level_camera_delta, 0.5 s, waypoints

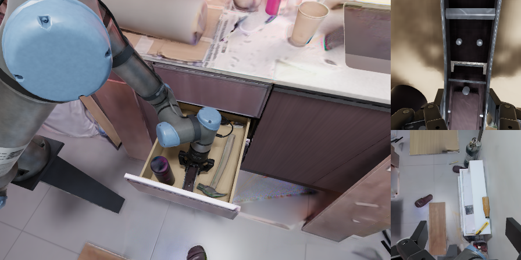R -490 -113 -397, 44 88 -15, -31 0 -95, 88. L -49 836 287, -22 95 -21, 96 17 -24, 50. Camera 898, -4 87 49, 100 5 0

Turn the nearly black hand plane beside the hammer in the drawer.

L499510498500497500516
